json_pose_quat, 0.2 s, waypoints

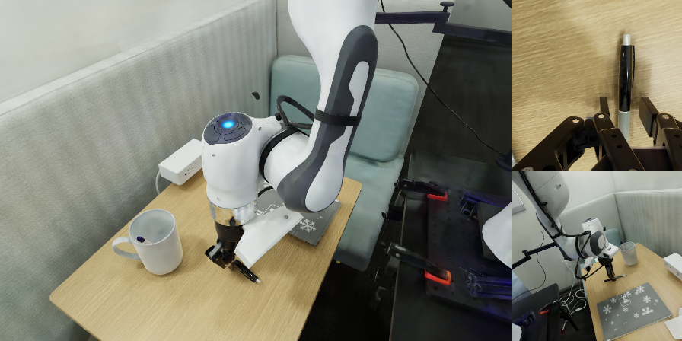R 486 164 20, -1 0 -100, 36 93 0, 35. Camera 308 478 604, 29 -68 -67, -92 -39 0
{"arm": {"position": [0.486, 0.164, 0.020], "rotation": [0.003, -0.181, -0.983, 0.000], "gripper": 0.035}}

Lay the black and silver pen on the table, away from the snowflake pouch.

{"arm": {"position": [0.493, 0.167, 0.004], "rotation": [-0.001, -0.180, -0.984, 0.000], "gripper": 0.036}}
